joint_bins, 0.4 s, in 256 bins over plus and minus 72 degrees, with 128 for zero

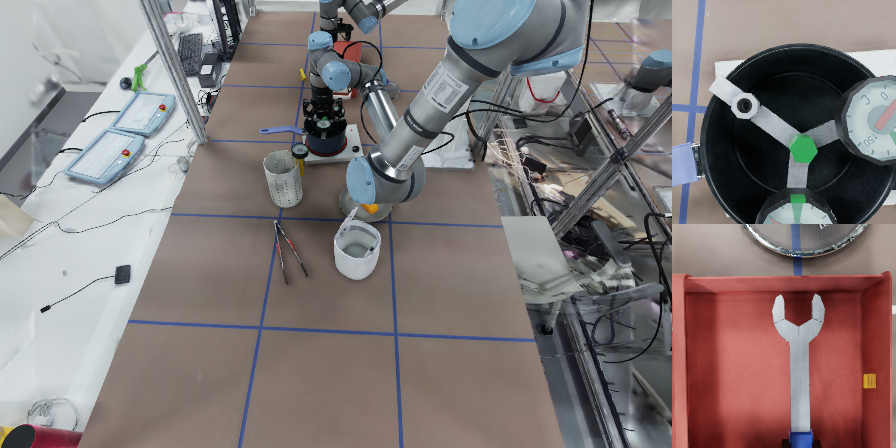R joints 49 -82 108 -84 122 -127, 461 -414 118, 0 0 -100, 5 100 0, 16. L joints -35 -138 -96 -78 -114 22, 461 67 167, 0 0 -100, -100 -8 0, 75. Camera 369 1119 1017, 3 -57 -82, -100 -4 0

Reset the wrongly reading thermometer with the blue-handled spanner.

128 128 128 128 128 128 0 128 128 128 128 128 128 78
